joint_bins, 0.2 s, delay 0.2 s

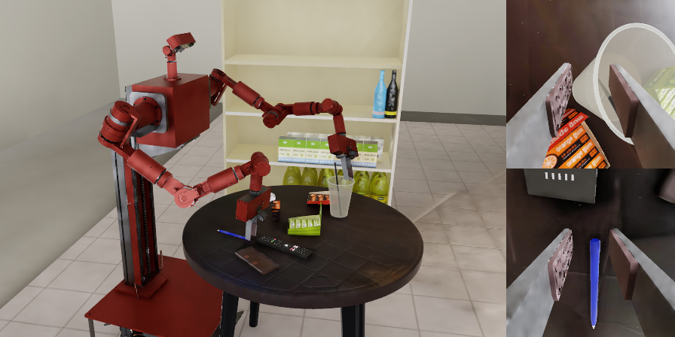R joints 146 -95 -116 -61 25 118 41, 385 -166 24, -10 2 -99, -21 -98 0, 29. L joints -150 -91 113 -43 -44 73 4, 670 222 149, 31 -51 -80, -38 -84 38, 29. Camera 946 -1676 871, -32 88 -34, 94 34 0

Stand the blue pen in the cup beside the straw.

128 128 128 128 128 128 128 72 129 129 127 128 127 127 129 78
